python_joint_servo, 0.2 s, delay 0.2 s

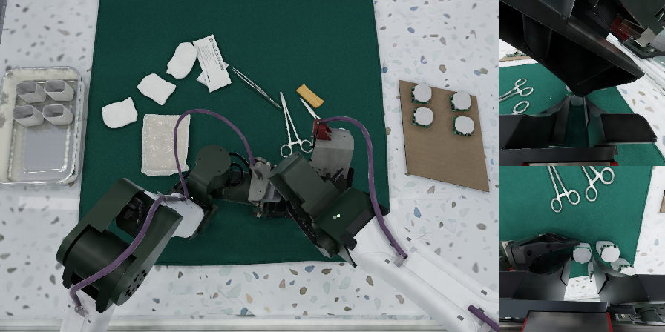R joints 43 99 66 -39 22 46, 285 -95 72, 47 -7 -88, -13 -99 1, 46. L joints -34 136 57 66 65 10, 291 -77 29, -17 -98 -6, -99 17 1, 27. Camera 160 8 843, 24 2 -97, 0 -100 -2
right.servo_j([0.746, 1.724, 1.143, -0.674, 0.393, 0.795])
right.gripper.move(0.046)
left.servo_j([-0.596, 2.372, 0.996, 1.154, 1.139, 0.182])
left.gripper.move(0.027)

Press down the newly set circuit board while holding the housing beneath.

right.servo_j([0.737, 1.687, 1.207, -0.749, 0.390, 0.786])
right.gripper.move(0.045)
left.gripper.move(0.015)
